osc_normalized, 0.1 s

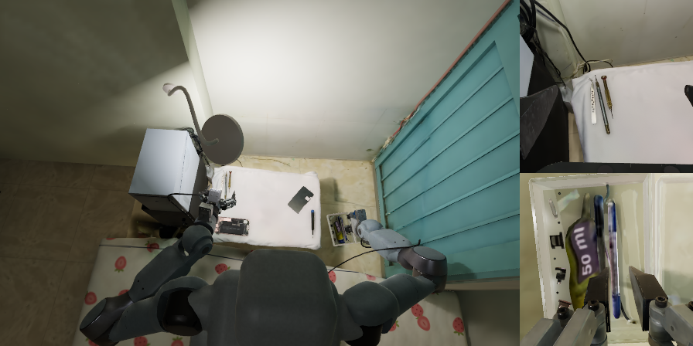R 390 -412 55, 23 5 -97, 20 -98 0, 18. L 425 209 472, 82 -12 -56, -16 -99 -2, 101. Camera 35 45 1596, 38 1 -92, 6 -100 1

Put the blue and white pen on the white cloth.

[0.011, -0.004, -0.058, 0.000, -0.004, 0.000, 0.65, 0.000, 0.000, 0.000, 0.000, 0.000, 0.000, -1.00]
